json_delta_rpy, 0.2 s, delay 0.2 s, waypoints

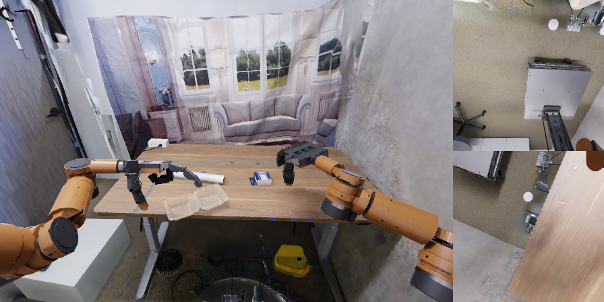R 814 -291 180, -5 0 -100, -93 37 5, 117, tips -94 -57 162, -152 -180 144, -129 -202 140, -37 -90 43, -19 -109 36. L 603 224 224, -64 -15 -76, 60 -71 -36, 151, tips -95 46 167, -184 208 114, -160 232 110, -37 91 42, -18 109 35. Base. Camera 87 -1 695, 88 0 -47, 0 -100 1

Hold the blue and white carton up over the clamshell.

{"right": {"position": {"x": -0.1, "y": -0.2, "z": -0.5}, "rotation": {"roll": 0.0, "pitch": 0.0, "yaw": -0.1}, "grip": 0.77, "thumb": {"thumb_x": 0.0, "thumb_y": 0.3, "thumb_z": 0.1}, "index": {"index_x": -0.7, "index_y": -0.6, "index_z": -0.4}, "middle": {"middle_x": -0.5, "middle_y": -0.5, "middle_z": -0.4}, "ring": {"ring_x": -0.2, "ring_y": -0.1, "ring_z": -0.4}, "little": {"little_x": -0.2, "little_y": -0.1, "little_z": -0.4}}, "left": {"position": {"x": 0.1, "y": 0.2, "z": -0.1}, "rotation": {"roll": 0.0, "pitch": 0.0, "yaw": -0.1}, "thumb": {"thumb_x": 0.4, "thumb_y": -0.1, "thumb_z": 0.0}, "index": {"index_x": 0.7, "index_y": -0.5, "index_z": 0.8}, "middle": {"middle_x": 0.5, "middle_y": -0.4, "middle_z": 0.7}, "ring": {"ring_x": 0.0, "ring_y": 0.0, "ring_z": -0.1}, "little": {"little_x": -0.1, "little_y": 0.1, "little_z": -0.2}}, "base": {"forward": 21.0, "left": 0.5, "turn_left": 0.7}}
